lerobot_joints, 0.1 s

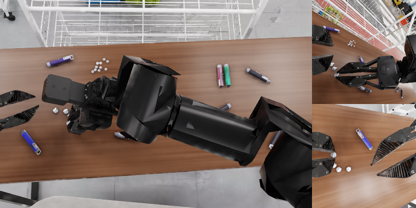R joints -47 -13 70 -95 -22 63 33, 399 142 78, 5 53 -85, 100 -9 0, 11. L joints -35 81 -76 -104 29 -17 -16, 428 219 147, 48 -72 -50, -87 -30 -39, 18. Camera 145 -10 901, 34 -6 -94, -6 -100 5
{"right_j1.pos": -47.0, "right_j2.pos": -12.6, "right_j3.pos": 70.3, "right_j4.pos": -95.1, "right_j5.pos": -21.6, "right_j6.pos": 63.3, "right_j7.pos": 32.7, "right_grip.pos": 12, "left_j1.pos": -35.4, "left_j2.pos": 81.0, "left_j3.pos": -75.8, "left_j4.pos": -104.0, "left_j5.pos": 28.9, "left_j6.pos": -16.8, "left_j7.pos": -16.3, "left_grip.pos": 19}

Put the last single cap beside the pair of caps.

{"right_j1.pos": -47.9, "right_j2.pos": -12.3, "right_j3.pos": 71.9, "right_j4.pos": -93.1, "right_j5.pos": -21.0, "right_j6.pos": 61.2, "right_j7.pos": 34.2, "right_grip.pos": 0, "left_j1.pos": -35.4, "left_j2.pos": 81.0, "left_j3.pos": -75.8, "left_j4.pos": -104.0, "left_j5.pos": 28.9, "left_j6.pos": -16.8, "left_j7.pos": -16.3, "left_grip.pos": 19}
